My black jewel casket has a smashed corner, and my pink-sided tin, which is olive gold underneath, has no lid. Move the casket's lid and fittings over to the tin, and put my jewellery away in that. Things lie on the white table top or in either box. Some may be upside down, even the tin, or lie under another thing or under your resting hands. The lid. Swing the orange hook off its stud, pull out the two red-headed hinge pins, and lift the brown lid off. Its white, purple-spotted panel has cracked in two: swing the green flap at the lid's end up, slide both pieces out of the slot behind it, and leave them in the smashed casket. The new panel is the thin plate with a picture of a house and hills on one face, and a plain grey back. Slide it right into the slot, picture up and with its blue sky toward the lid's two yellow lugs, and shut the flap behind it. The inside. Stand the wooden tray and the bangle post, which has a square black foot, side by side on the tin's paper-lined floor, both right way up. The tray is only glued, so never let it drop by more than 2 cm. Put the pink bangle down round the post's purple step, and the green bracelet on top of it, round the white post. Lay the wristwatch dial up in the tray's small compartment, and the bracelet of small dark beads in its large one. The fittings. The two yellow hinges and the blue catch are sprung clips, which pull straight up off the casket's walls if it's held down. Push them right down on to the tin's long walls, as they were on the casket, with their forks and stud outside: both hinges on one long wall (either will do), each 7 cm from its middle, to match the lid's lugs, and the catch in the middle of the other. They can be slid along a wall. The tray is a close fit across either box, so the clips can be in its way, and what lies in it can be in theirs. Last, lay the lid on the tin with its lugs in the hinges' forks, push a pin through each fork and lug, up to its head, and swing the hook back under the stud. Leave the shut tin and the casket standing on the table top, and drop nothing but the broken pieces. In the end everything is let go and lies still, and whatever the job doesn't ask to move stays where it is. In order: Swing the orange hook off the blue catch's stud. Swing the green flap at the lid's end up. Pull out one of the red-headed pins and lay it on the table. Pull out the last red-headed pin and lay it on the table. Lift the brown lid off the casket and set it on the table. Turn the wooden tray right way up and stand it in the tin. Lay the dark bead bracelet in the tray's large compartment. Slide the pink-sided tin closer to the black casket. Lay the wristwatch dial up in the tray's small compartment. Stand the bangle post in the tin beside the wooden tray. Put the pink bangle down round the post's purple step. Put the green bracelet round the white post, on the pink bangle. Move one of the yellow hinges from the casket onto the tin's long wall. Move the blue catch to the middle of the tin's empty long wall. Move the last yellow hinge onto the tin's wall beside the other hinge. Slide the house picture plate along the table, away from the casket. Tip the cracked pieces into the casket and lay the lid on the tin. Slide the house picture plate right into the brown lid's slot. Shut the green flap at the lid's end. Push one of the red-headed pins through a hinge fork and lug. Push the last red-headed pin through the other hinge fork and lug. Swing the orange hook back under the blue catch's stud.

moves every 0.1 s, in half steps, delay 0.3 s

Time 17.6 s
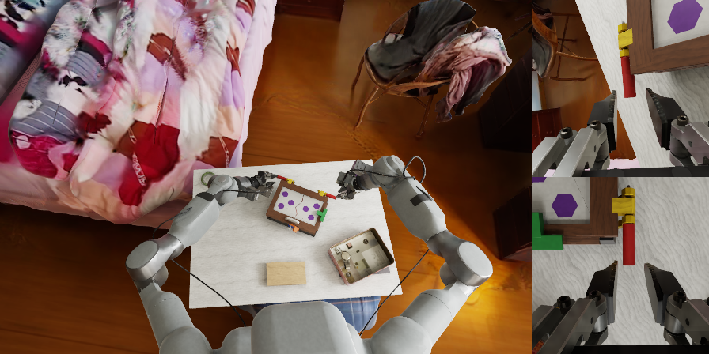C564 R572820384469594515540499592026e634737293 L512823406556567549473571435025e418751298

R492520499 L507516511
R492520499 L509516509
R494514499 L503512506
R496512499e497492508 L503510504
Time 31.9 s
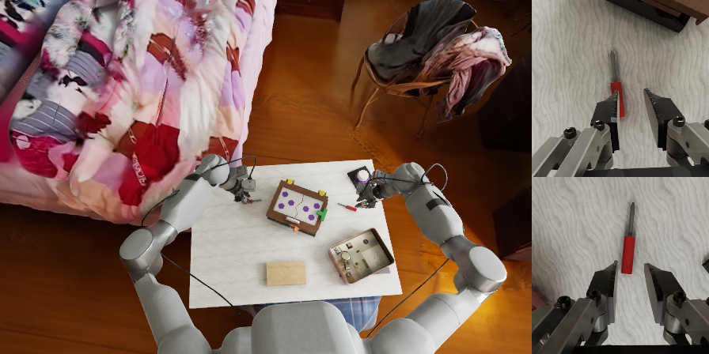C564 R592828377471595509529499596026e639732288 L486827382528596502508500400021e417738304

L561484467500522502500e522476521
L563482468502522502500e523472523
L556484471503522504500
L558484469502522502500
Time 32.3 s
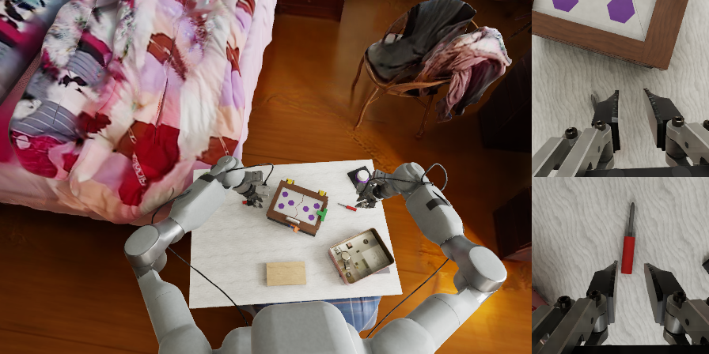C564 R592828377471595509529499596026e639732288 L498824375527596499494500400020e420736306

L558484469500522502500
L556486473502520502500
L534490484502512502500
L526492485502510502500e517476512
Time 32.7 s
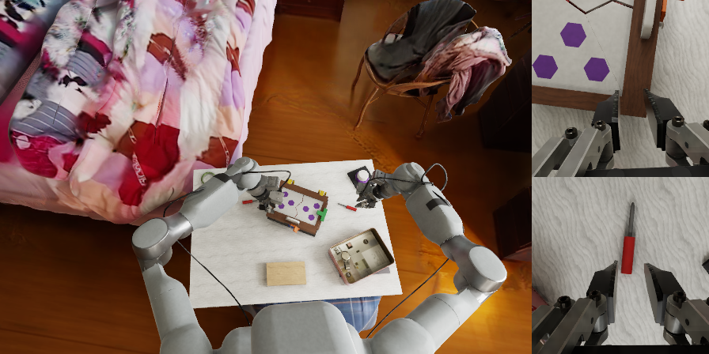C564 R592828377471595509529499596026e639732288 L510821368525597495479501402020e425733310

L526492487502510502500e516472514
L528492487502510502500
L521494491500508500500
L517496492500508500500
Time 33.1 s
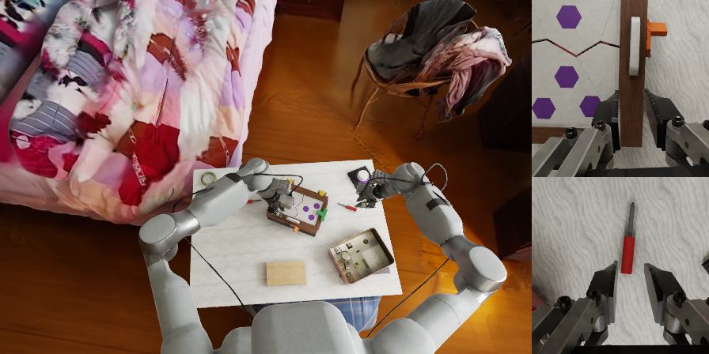C564 R592828377471595509529499596026e639732288 L518819364524597493470501405020e429730313

L515496494
L513496496502504500500e511478507
L513496496502506500500e511474509
L508496497502506502500
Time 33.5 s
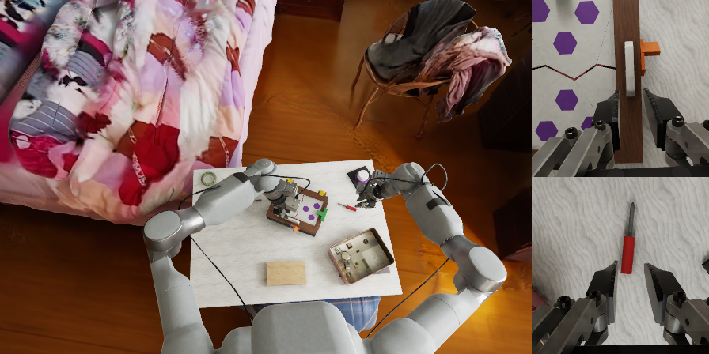C564 R592828377471595509529499596026e639732288 L522818362523597492465500406020e432728315

L511498495
L506500499
hold
hold
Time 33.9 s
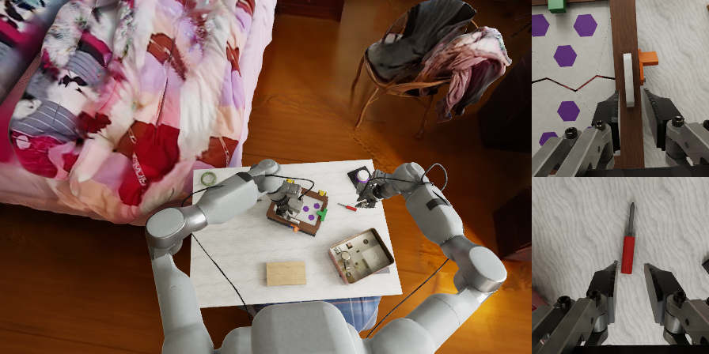C564 R592828377471595509529499596026e639732288 L524817361523597492462501407020e434725316

hold
L502514500
L504524501498500502500
L502522498
L502520498
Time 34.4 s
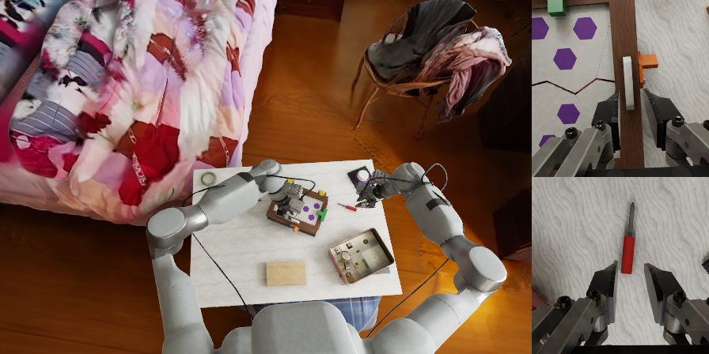C564 R592828377471595509529499596026e639732288 L525817360523597492462501407020e435725316

L502518500
L502520498
L502512500
L502512500e504494502
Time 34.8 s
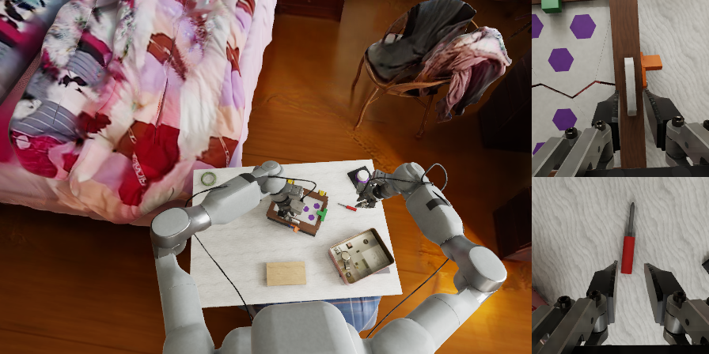C564 R592828377471595509529499596026e639732288 L526821360522597490462499407020e437727316

L502514500e506494503
L500514500
L502512500
L502508498
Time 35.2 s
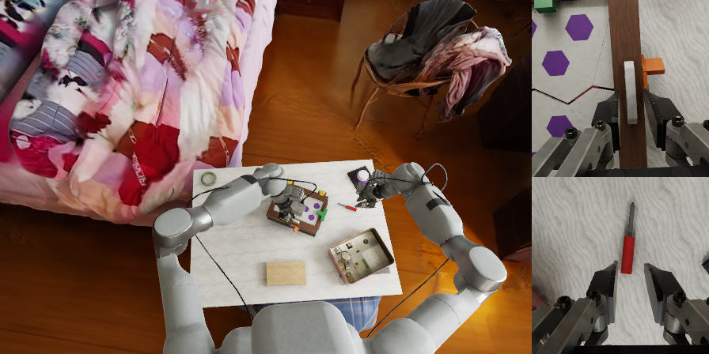C564 R592828377471595509529499596026e639732288 L526824360522597490462499407020e438728317

hold
hold
hold
L500500500500500500480
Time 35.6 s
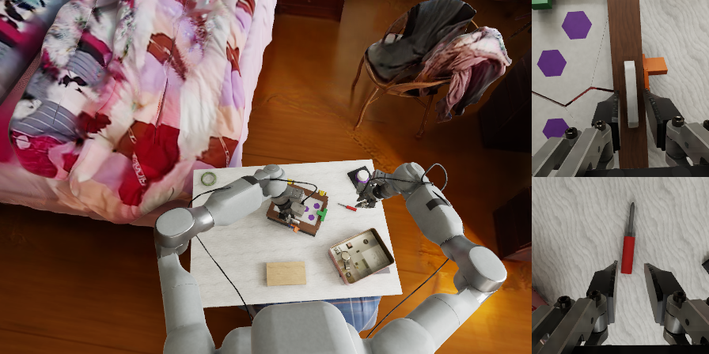C564 R592828377471595509529499596026e639732288 L527826360522597490462499407020e438728317

L500500500500500500480
L500500500500500500489
L500500500500500500492
L500500500500500500492
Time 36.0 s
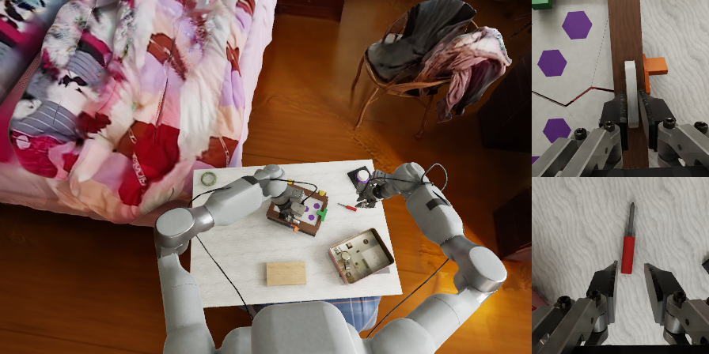C564 R592828377471595509529499596026e639732288 L527826360522597491462500407010e438728317

L500500500500500500492
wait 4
R491482477500492502492 L500492500
R481464455501484504492 L500482500
R480460455501484504494 L500478500
R473452446501480506500 L502458502
R468444435503476508500 L502440502
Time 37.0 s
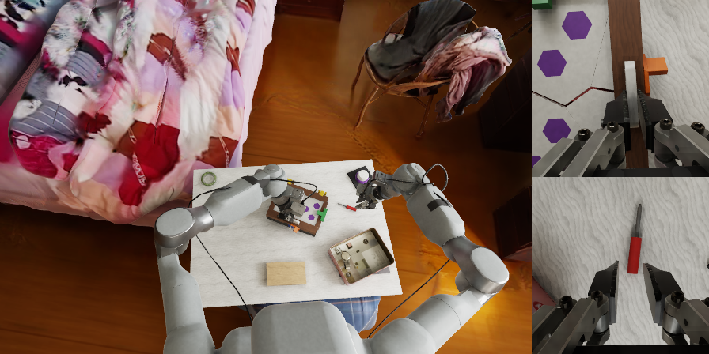C564 R591826374469595508526500597022e641731287 L526825360522597490462499407008e438727317

R472444438503478508500 L484444496502496498492
R469450444501480508500 L464460485502494498492
R474458454501484506500 L460474481500494500492
R477460457501484506500 L457482476500492498492e446476479
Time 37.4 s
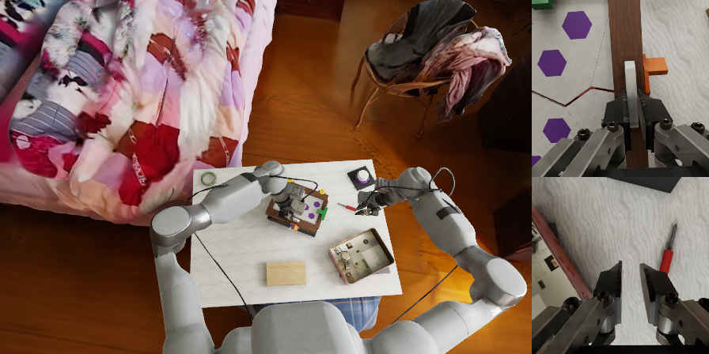C564 R587816362464593505512499599018e646727279 L525818359522597490463499407008e435724316

R478460455501484506500 L447488471502488498492e435478470
R478458453501484506500 L432498467502486502492
R486474470501490504500 L465496475
R493490491 L467494478500494498492
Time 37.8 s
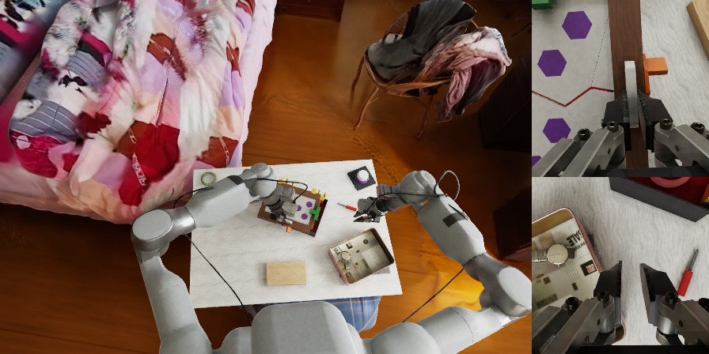C564 R583807353460592501500499600018e649723274 L516814355523597492469499405008e425720313

L451494474500490498492
L435496470500486500492e437480456
L467496478500494500492e467476476
L462496479502494500492
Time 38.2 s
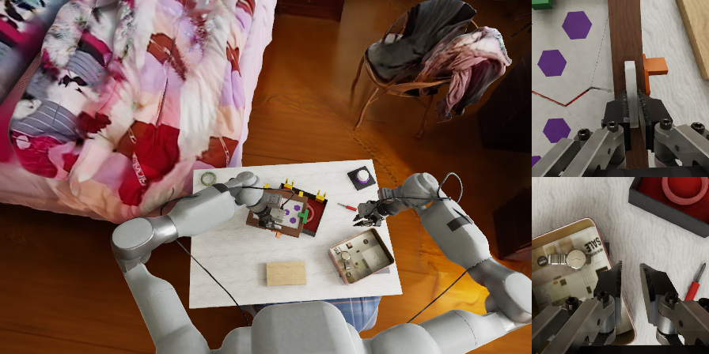C564 R581803348458591499495499600018e650722271 L506814350523597494476499403008e415719306

L449494475502490498492
L434496467500486500492
Re499488504 L465496477500494500492
Re499486504 L467496478500494498492e474476470
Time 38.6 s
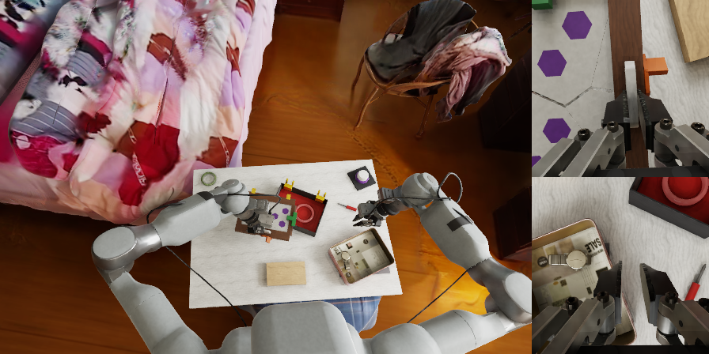C564 R581803348458591499494499600018e650722271 L496814345523597496483500401008e405716299

L451496474502492498492e463472455
L429498471502488502492
L462496481500494500492
L464498481500494500492
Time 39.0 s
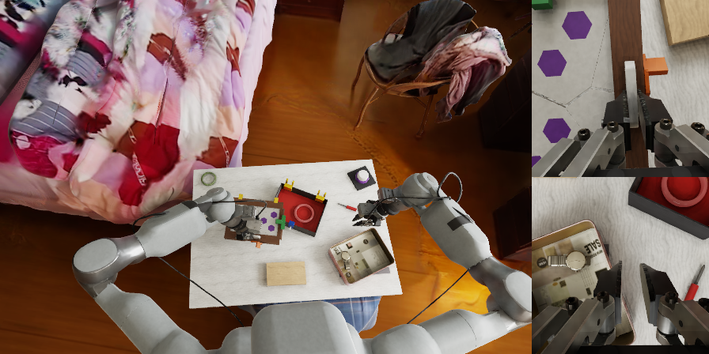C564 R580803348458591499494498600018e650720271 L486814339524597497490500401008e397714291

L451502476502492500492
L435506470502490500492
L449524471500490500492e474492450
L458544479500488500492e482498465
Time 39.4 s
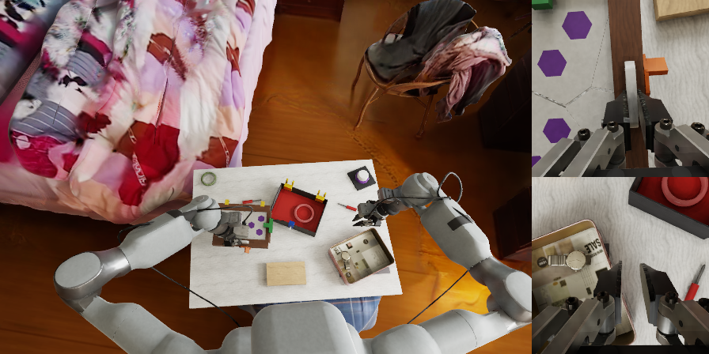C564 R580803348458591499494499600018e650720271 L476814334523597499496500400008e390712281

L460552479500490500492
Re499488504 L474552485500492500492
Re499488504 L489548491
L497538496
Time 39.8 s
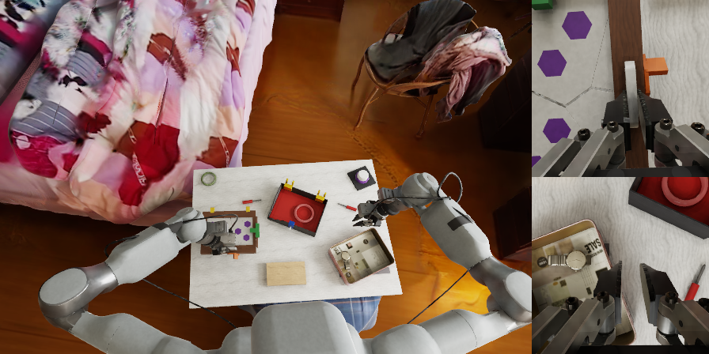C564 R581803348458591499494499600018e650720271 L465821329523597501504500400008e385712272

L498530500
L500526502
L500518502
L500514502e505492511
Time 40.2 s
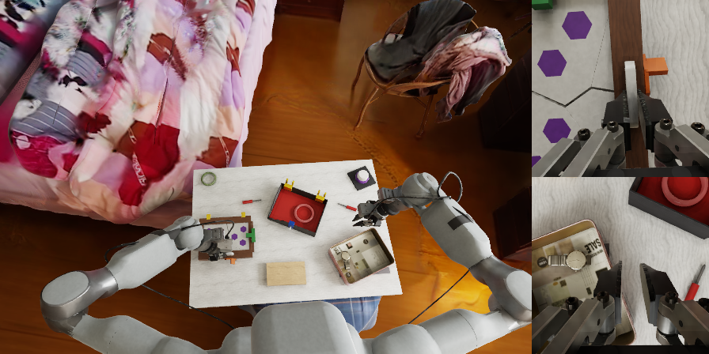C564 R580803348458591499494499600018e650719271 L463830327523597502506500400008e384715271

L501512504e506490513
L499510504
L499510504
L500510502
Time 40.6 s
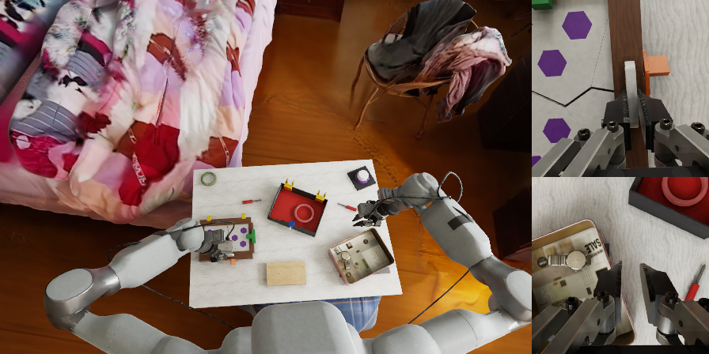C564 R580803348458591499494499600018e650719271 L463834327523597502506500400008e385716272

L502510502
Re499488504 L502508502
Re499488504 L502506502
L500506502e503492508
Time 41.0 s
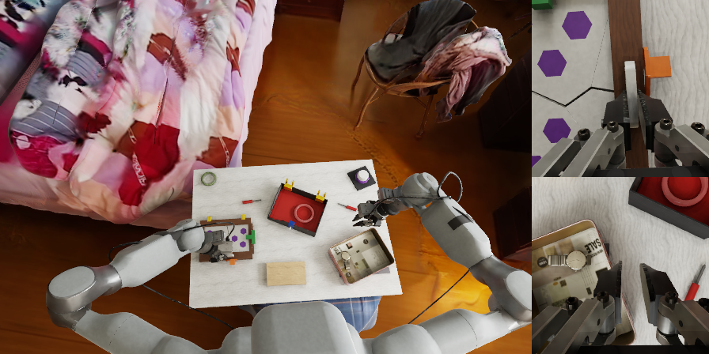C564 R580803348458591499494499600018e650718271 L462836327523597502506500400008e386716274

L500506502e503492508
L500506500
L500506500
L500506500
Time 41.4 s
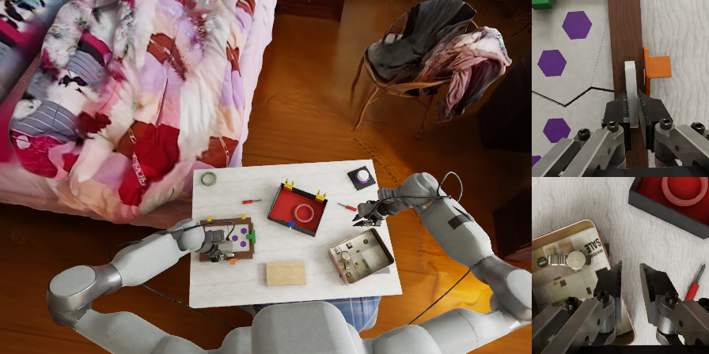C564 R581803348458591499494499600018e650717272 L463836328523597502507500400008e386715274

L500506500
L500506500
L500506500
L500506500
L500506500
L500506500
L500506500
L500506500500500500514
L500506500500500500512
L498504500500500500510
L496506501
L496506501
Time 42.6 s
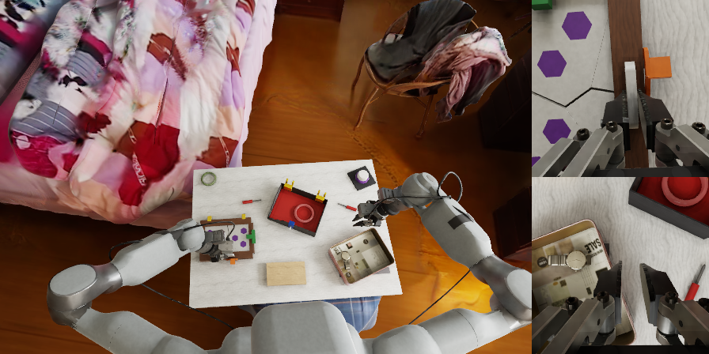C564 R580803348458591499494499600018e650717272 L463836328524597502506500400012e386715275

L496506501
L494506501
L492484501
L490462501
L492444501
L494440503
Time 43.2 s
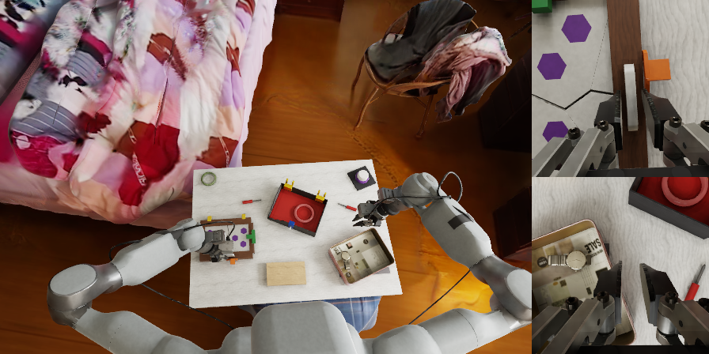C564 R580803348458591499494499600018e650717272 L463836327524597501506500400018e386714274

L497464506
L501486506
hold
hold
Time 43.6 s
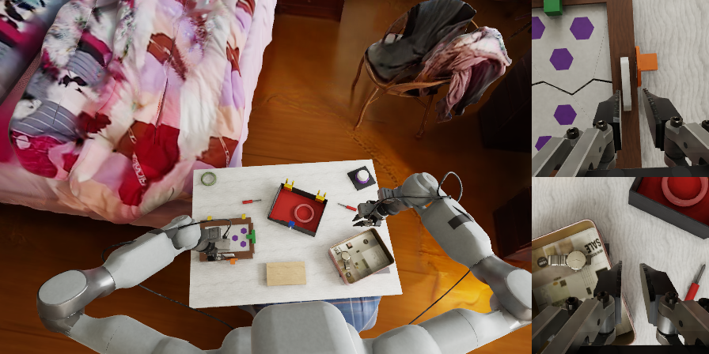C564 R580803348458591499494499600018e650717272 L461827327523597501507500400019e384711270

L529500492501500496540
L559504483501500492540
L574506475499502490540
L572508475499502490540
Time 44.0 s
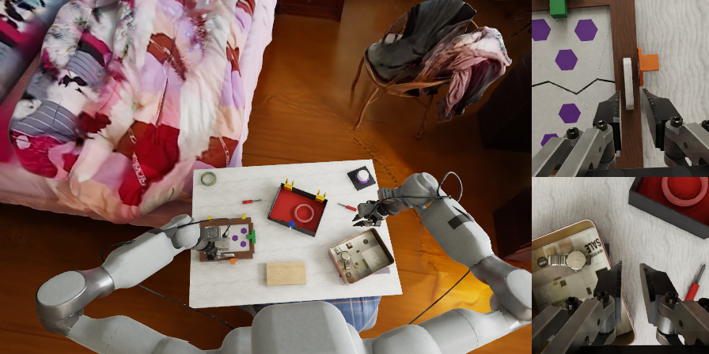C564 R580803348458591499494499600018e650717272 L462826328524597502507500400024e384711270

L571506477501500490540
L572506475499500490527
L572506475499502490513e516508530
L571508477501502490500e520508533
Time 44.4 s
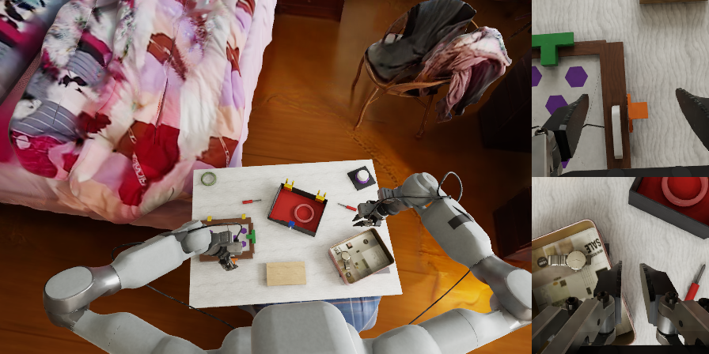C564 R580803348458591499494499600018e650717272 L476827324530595503507501400080e386714274

L570508475499502490500
L570508473499502490500
L571506477501502490500
L568506476499502490500
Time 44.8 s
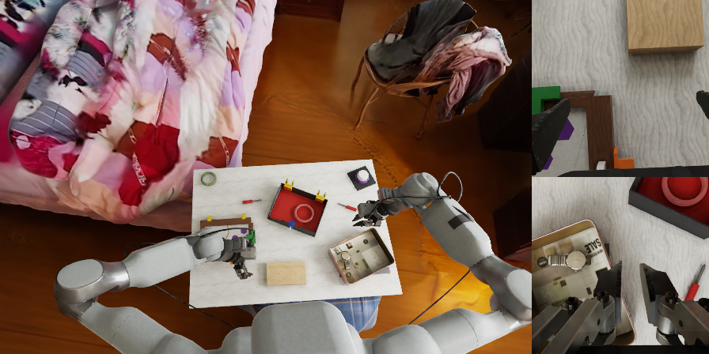C564 R580803348458591499494499600018e650717272 L490829320537593503507501400099e389716280

L542504483499500494500e519500527
L534502488499500496500e519492527
L532502490501502496500
L532504490
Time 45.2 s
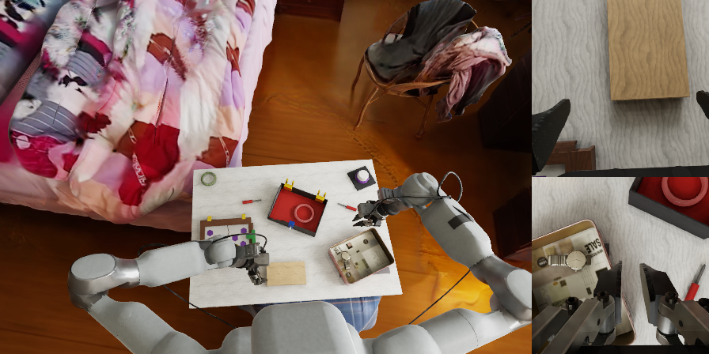C564 R580803348458591499494499600018e650717272 L503830315543590503506500400099e393721285

L526504489501500496500
L523502493e516490520
L519500492e517482522
L513500496500500498500
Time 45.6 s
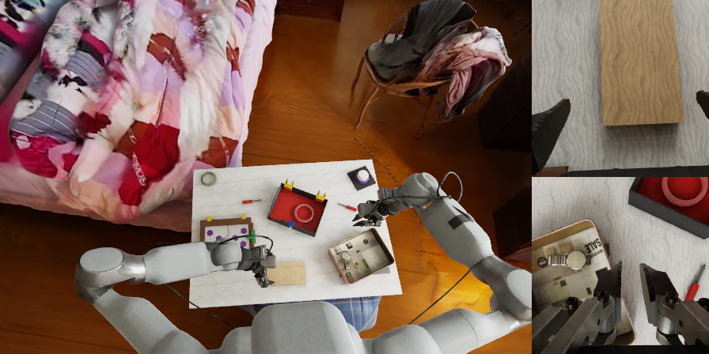C564 R580803348458591499494499600018e650717272 L509831314545589503506501400099e396721289

L513502496
L513504494
L515502494498502498500e516486518
L508500497e512484516
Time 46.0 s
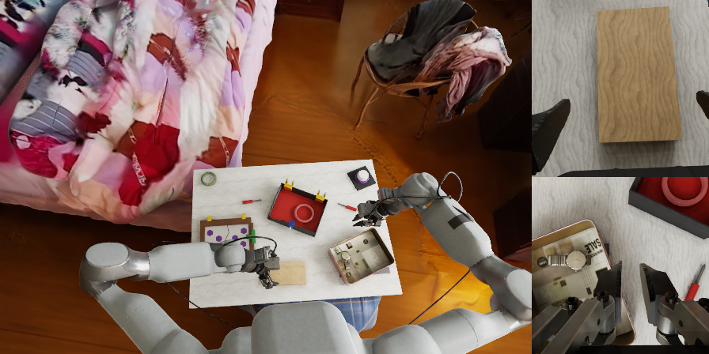C564 R580803348458591499494499600018e650717272 L513831313547588504506501400099e398720292

L498502504
hold
hold
hold
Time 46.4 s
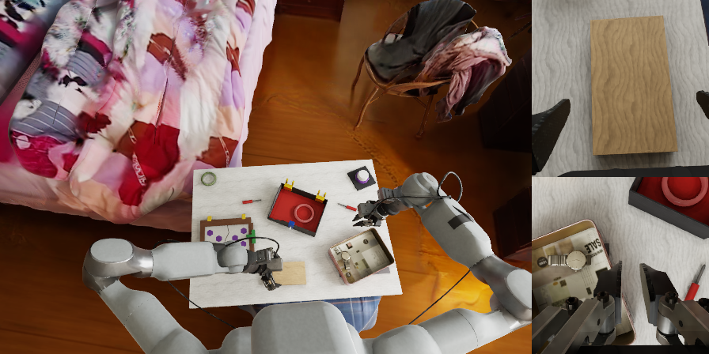C564 R580803348458591499494499600018e650717272 L515831311548588502505500400099e400719294

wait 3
L508516499
L512530500
L509526495
L508522497
L510520499500502500500e520500521
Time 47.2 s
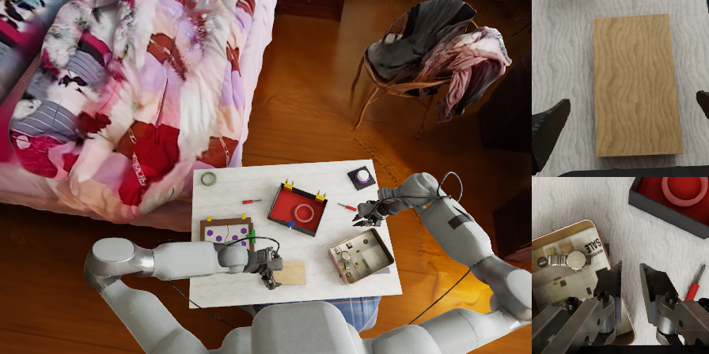C564 R580803348458591499494499600018e650717272 L516833312548588503505500400099e401719295

L510520497e522496521
L502514500
L504512501
L506512501
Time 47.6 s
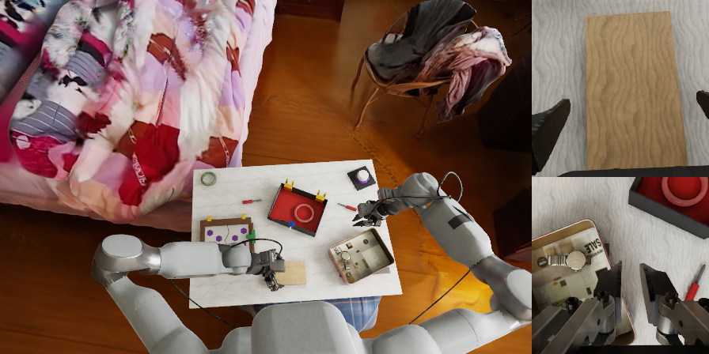C564 R580803348458591499494499600018e650717272 L518837312548587502505500400099e404721298

L508514497
L508514499
L506510499e515496512
L502506498e511492509
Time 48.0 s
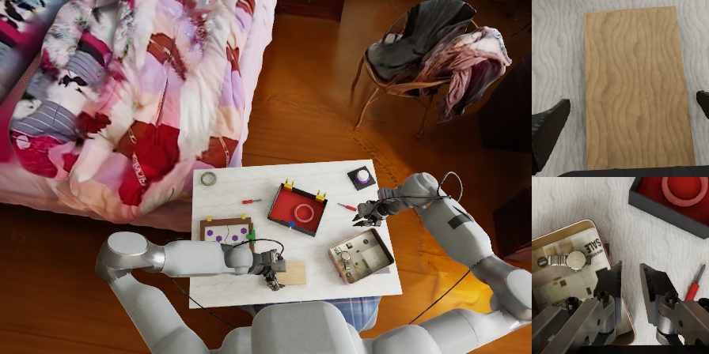C564 R580803348458591499494499600018e650717272 L519840312548588502505500400099e407722300

hold
hold
hold
hold
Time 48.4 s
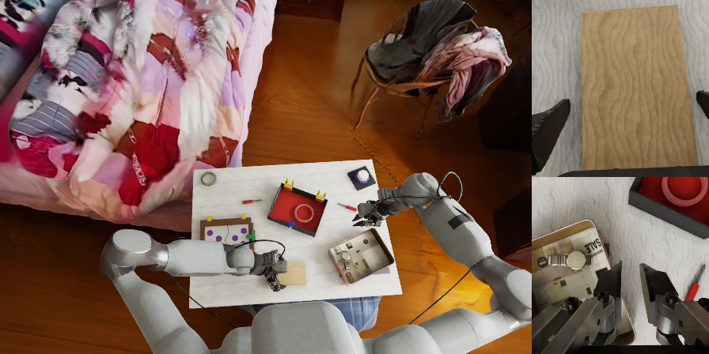C564 R580803348458591499494499600018e650717272 L520841312548588502505500400099e409722302

L502500500500500500460
L502500500500500500460
L500500500500500500460
L500500500500500500460
L500500500500500500460
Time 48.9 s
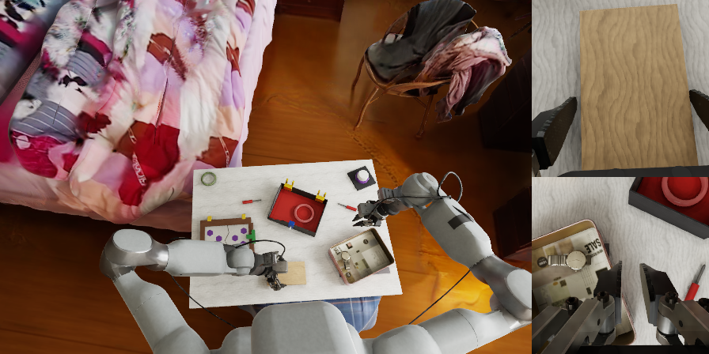C564 R580803348458591499494499600018e650717272 L520841312548588502505500400087e409722302

L500500500500500500460
hold
hold
hold
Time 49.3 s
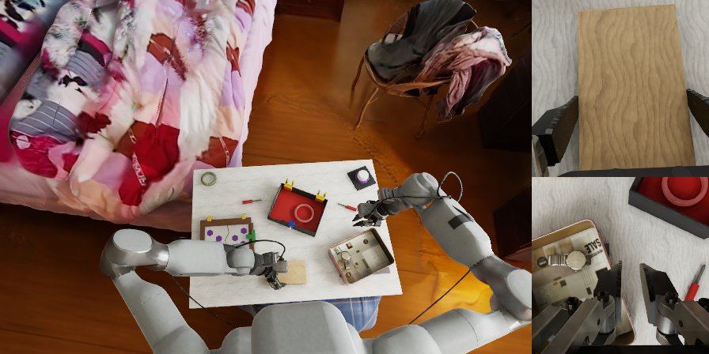C564 R580803348458591499494499600018e650717272 L520841312548588502505500400084e408721302

hold
L500476500
L500452500
L505436505497498494490
L507434507492494487490
R481498494504502515500 L506448515482490482490
R461496487509504527500 L507464521477488477490
R460500479508504531500 L502476529477484475490
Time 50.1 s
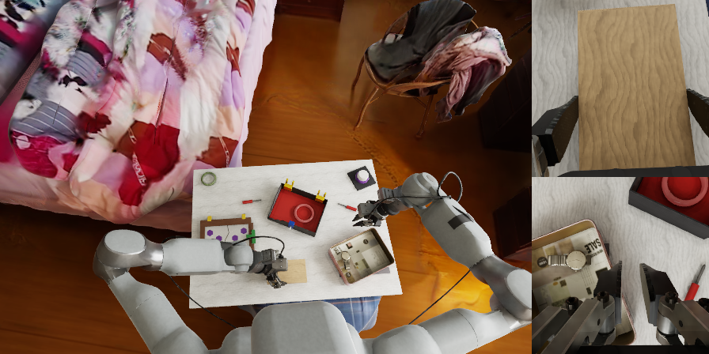C564 R580803348458591499494499600018e650717271 L520833312550587501506497400084e406718299

R454498478508504531500 L501480526477484477490
R456500478508504531500 L503480525475486477490
R457500476508504531500 L505478527477486475490
R459502477508504531500 L501480526477484477490
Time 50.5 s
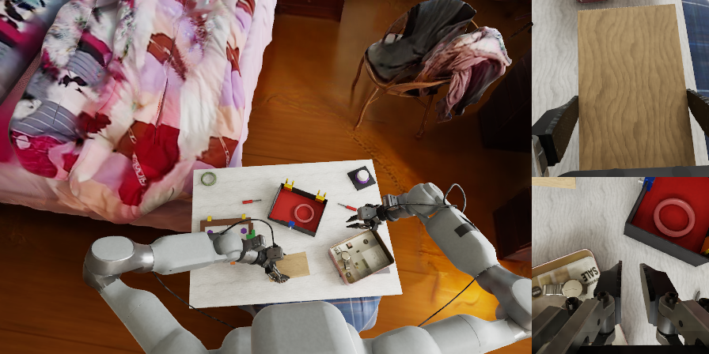C564 R573801346441581506498491600018e652717265 L522825314564576492513479403084e401718295

R457502476508504531500 L501480522475484477490
R457502474508504531500 L505478523475484475490
R457502474508504531500 L503480525475484477490
R457502476508504533500 L503480523475486477490
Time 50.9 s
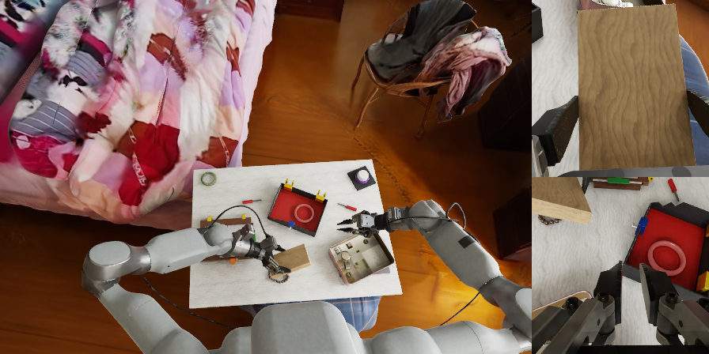C564 R563800343424564514504483598018e654717260 L524820318578561486517459410084e399722292

R457502476508504533500 L503480525477486475490
R459504477506504531500 L503482523477486475490e500542486
R459504477506504531500 L503482521475486477490e500544486
R456504478508504531500 L505478521475484477490
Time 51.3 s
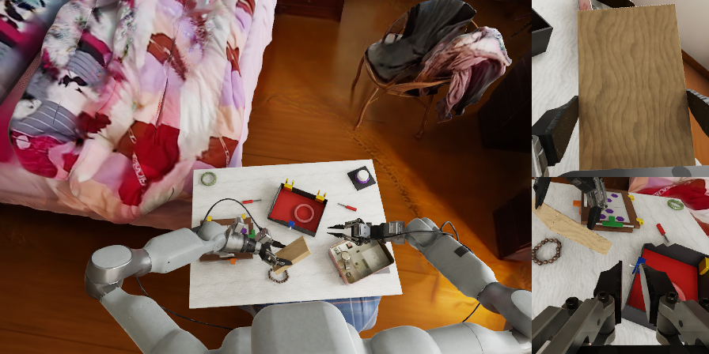C564 R554798340411541521512477597018e654719259 L525814323589543485516440422084e398728290

R456504478508504531500 L503478523475484475490
R458504479508504531500e487608458 L504478519475486475490
R460502481508506533500 L505482521475486477490
R477502487505506523500e478620423 L506480519475486477490
